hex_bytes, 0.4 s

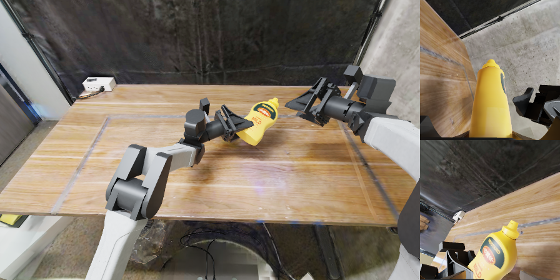R 253 407 510, -54 24 80, 69 67 27, 74. L 127 491 521, 90 -7 43, 9 -93 -34, 48. Camera 622, -1 72 69, 100 1 0

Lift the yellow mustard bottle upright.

7568748CD9D774DAE301482F8087FD8058C55F6BBE
